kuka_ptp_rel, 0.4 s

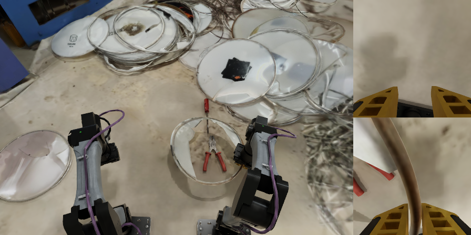R joints -19 86 63 -68 0 8, 230 -267 115, -2 1 -100, -44 -90 0, 10. L joints 19 71 64 -75 2 0, 205 255 173, 14 1 -99, 33 -94 4, 32. Camera -116 -5 945, 56 1 -83, 3 -100 1

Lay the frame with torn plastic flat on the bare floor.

R: PTP_REL {A1 11.69, A2 -1.76, A3 -1.50, A4 0.00, A5 0.11, A6 13.15}
R: GRIP(0.0)
L: PTP_REL {A1 12.98, A2 -0.11, A3 3.50, A4 -0.37, A5 2.20, A6 10.01}
